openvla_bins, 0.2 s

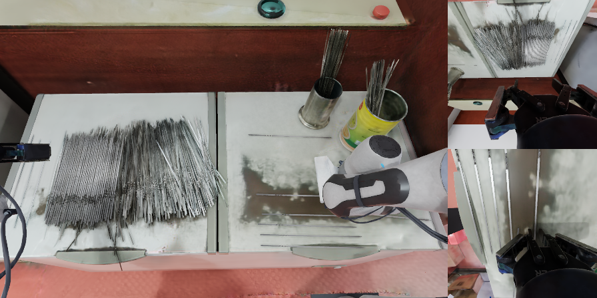R 360 154 939, -2 47 88, 1 -88 47, 25. L -400 6 575, 0 -2 100, -100 2 0, 88. Camera 918, 1 -46 -89

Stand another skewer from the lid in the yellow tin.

128 128 128 128 128 128 71 128 128 128 128 128 128 255
